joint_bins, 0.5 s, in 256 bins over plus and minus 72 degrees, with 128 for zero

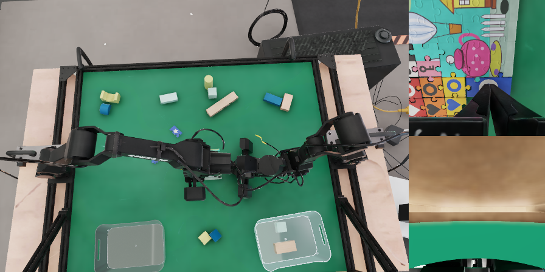R joints 11 116 21 68 15 8, -25 -73 10, 11 90 -43, -99 12 0, 0. L joints -4 132 103 -62 0 -5, -37 24 18, 0 0 -100, -100 1 0, 0. Camera -204 -12 971, 29 0 -96, -5 -100 -1

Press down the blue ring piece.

128 128 128 128 128 128 0 128 128 124 132 128 128 0
